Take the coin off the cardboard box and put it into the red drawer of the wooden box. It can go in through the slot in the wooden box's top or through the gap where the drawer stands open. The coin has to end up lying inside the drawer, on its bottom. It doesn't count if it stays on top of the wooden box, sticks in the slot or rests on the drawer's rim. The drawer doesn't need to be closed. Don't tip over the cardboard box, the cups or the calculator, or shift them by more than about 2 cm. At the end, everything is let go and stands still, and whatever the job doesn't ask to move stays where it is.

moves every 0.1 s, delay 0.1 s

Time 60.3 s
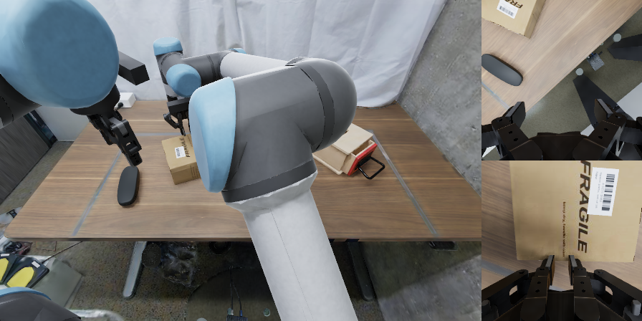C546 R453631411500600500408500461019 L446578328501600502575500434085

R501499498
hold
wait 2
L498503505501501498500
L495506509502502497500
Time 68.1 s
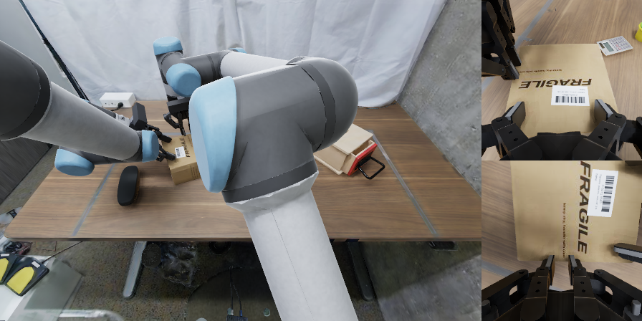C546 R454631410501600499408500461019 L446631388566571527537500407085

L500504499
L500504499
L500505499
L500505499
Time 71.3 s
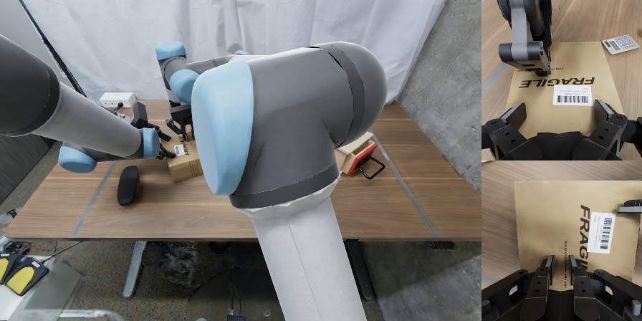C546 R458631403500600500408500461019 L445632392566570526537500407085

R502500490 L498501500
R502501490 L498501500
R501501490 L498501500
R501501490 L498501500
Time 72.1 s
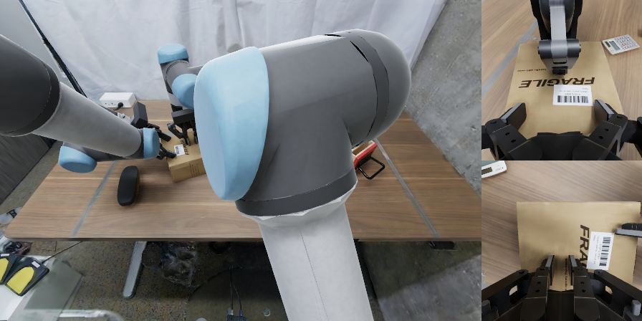C546 R460631397500600500408500461019 L445632392566570526537500407085

R501501490 L498501500
R501501490 L498501500
R501501490 L498501500
R501501493 L498501500
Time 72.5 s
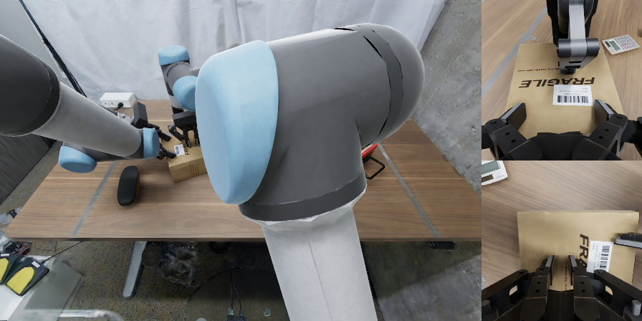C546 R461631394500600500408500461019 L445632392566570526537500407085

R500501493 L498501500
R500501493 L498501500
R501501492 L498501500
R501501493 L498501500
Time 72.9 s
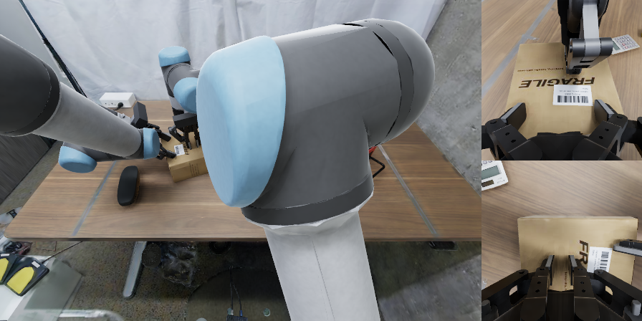C546 R462631393500600500408500461019 L445632392566570526537500407085

R500501494 L498501500
R500501494 L498501500
R500501494 L498501500
R500501494 L498501500
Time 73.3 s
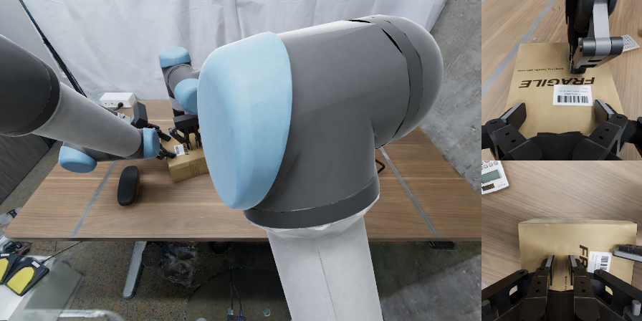C546 R463631391500600500408500461019 L445632392566570526537500407085

R500501495 L498501500
R500501495 L498501500
R500501495 L498501500
R500501495 L498501500
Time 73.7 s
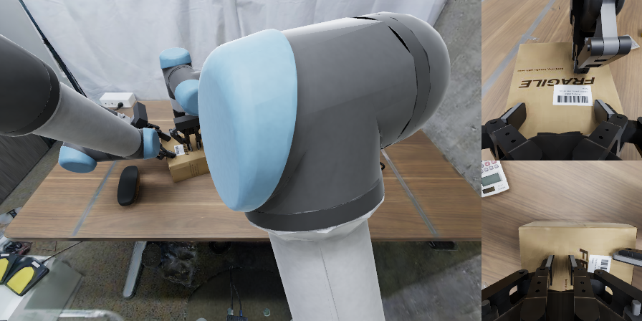C546 R463631390500600500408500461019 L445632392566570526537500407085

R500501495 L498501500
R500501495 L498501500
R500501495 L498501500
R499501495 L498501500
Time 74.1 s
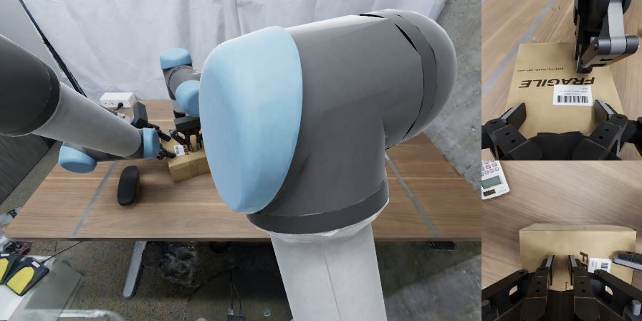C546 R464631389500600500408500461019 L445632392566570526537500407085

R499501495 L498501500
R500501495 L498501500
R500501495 L498501500
R500501496 L498501500
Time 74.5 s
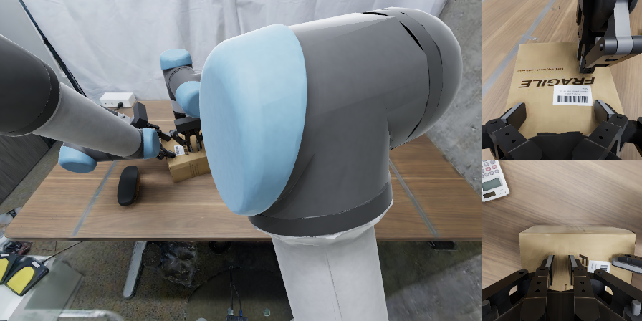C546 R464631388500600500408500461019 L445632392566570526537500407085

R499501497 L498501500
R499501498 L498501500
R499501498 L498501500
L498501500
L498501500
L498501500
L498501500
L498501500
L498501500
L498501500
L498501500
L498501500
R501501497 L498501500
R502501494 L498501500
R503501492 L498501500
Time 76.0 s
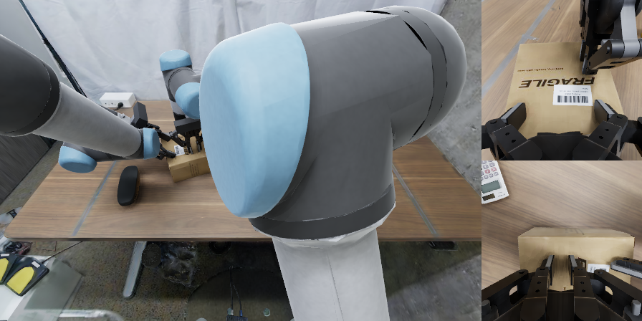C546 R464631387501600499408500461019 L445632392566570526537500407085

R503500492 L498501500
R504499491 L498501500
R504498491 L498501500
R508497492 L498501500
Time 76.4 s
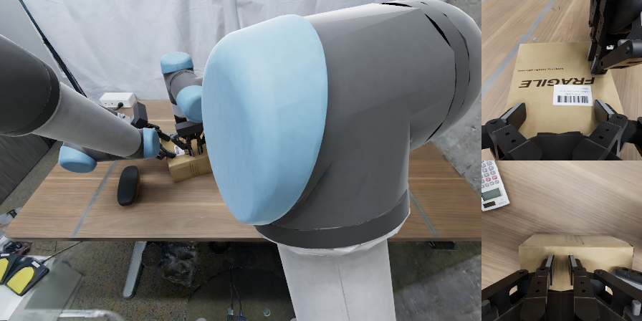C546 R465631384501600499408500461019 L445632392566570526537500407085

R512497494 L498501500
R511498497 L498501500
R512499500 L498501500
R514500502 L498501500
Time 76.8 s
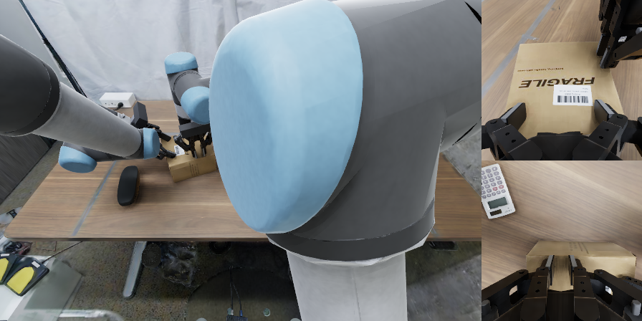C546 R469630382501600499408500461019 L445632392566570526537500407085

R515500502 L498501500
R512502503 L498501500
R510503503 L498501500
R507504503 L498501500
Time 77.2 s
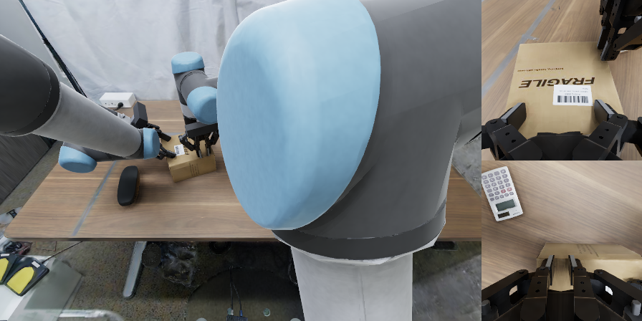C546 R472630382501600499408500461019 L445632392566570526537500407085

R504503503 L498501500
R501502506 L498501500
R500502508 L498501500
R499503510 L498501500
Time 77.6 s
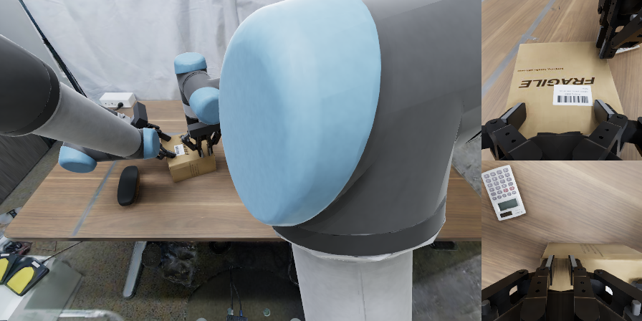C546 R473631383500600500408500461019 L445632392566570526537500407085

R498503510 L498501500
R498504511 L498501500
R499504510 L498501500
R499504510 L498501500
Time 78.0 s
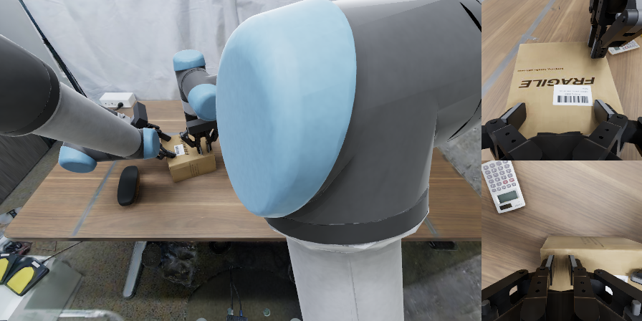C546 R472630386500600500408500461019 L445632392566570526537500407085

R499504510 L498501500
R498504511 L498501500
R499504510 L498501500
R499504510 L498501500
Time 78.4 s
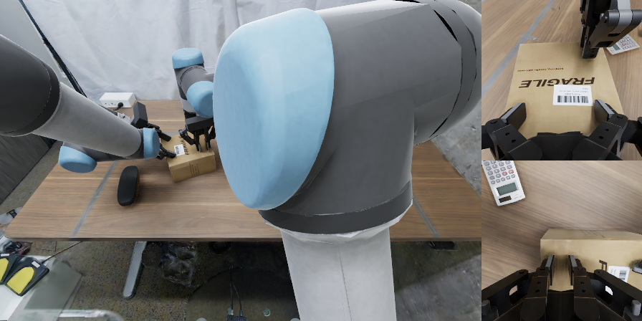C546 R471630389500600500408500461019 L445632392566570526537500407085

R499504510 L498501500
R499505510 L498501500
R499505510 L498501500
R499505510 L498501500
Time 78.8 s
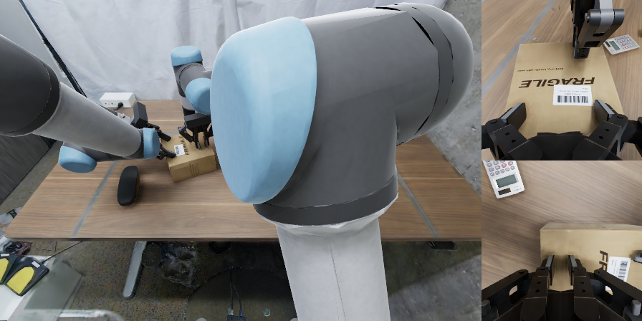C546 R469630392500600500408500461019 L445632392566570526537500407085

R499504511 L498501500
R499504510 L498501500
R499505510 L498501500
R499505510 L498501500
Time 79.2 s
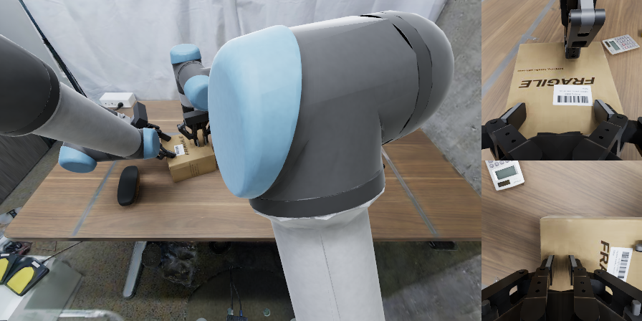C546 R468630396500600500408500461019 L445632392566570526537500407085

R499505511 L498501500
R499505510 L498501500
R499505510 L498501500
R499505510 L498501500
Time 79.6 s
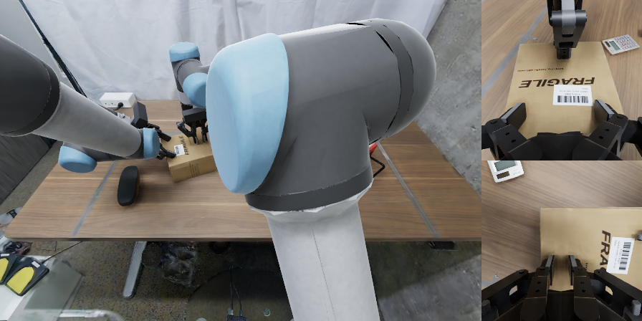C546 R467630399500600500408500461019 L445632392566570526537500407085

R499504511 L498501500
R499505510 L498501500
R499505510 L498501500
R500505507 L498501500
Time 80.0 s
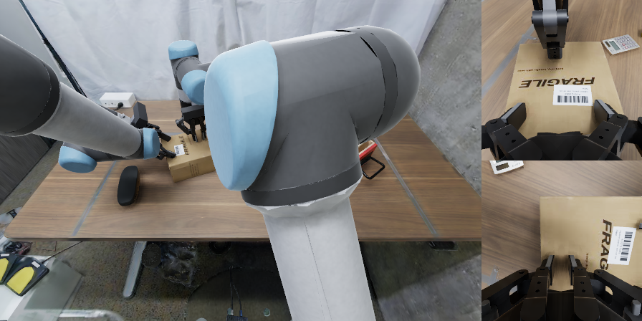C546 R466630402500600500408500461019 L445632392566570526537500407085

R500505506 L498501500
R500505506 L498501500
R500505507 L498501500
R500505507 L498501500
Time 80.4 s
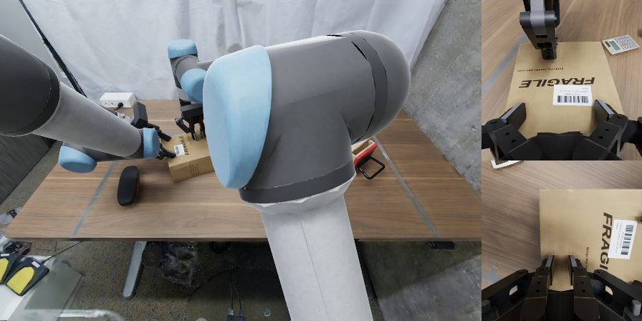C546 R465630404500600500408500461019 L445632392566570526537500407085

R501505506 L498501500
R501505506 L498501500
R501505505 L498501500
R501505505 L498501500
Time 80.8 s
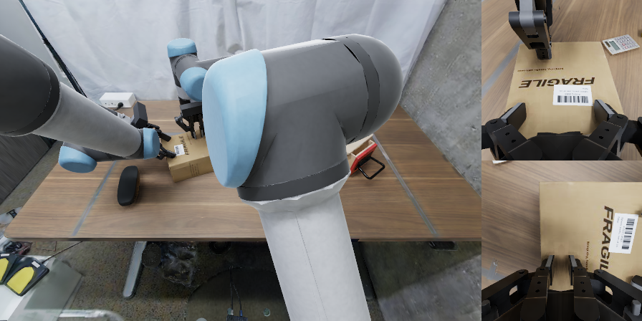C546 R464630406500600500408500461019 L445632392566570526537500407085

R501505505 L498501500
R501505505 L498501500
R501505504 L498501500
R501505504 L498501500
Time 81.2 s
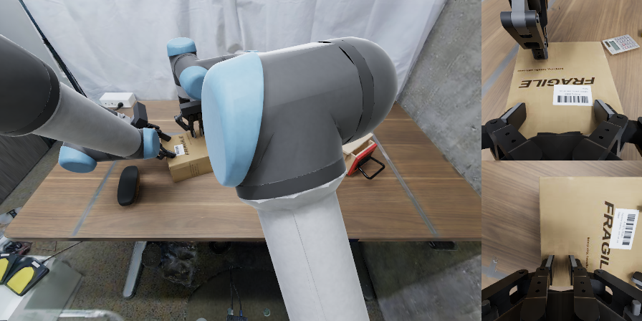C546 R464630407500600500408500461019 L445632392566570526537500407085

R501505504 L498501500
R501506503 L498501500
R502506503 L498501500
R502505503 L498501500
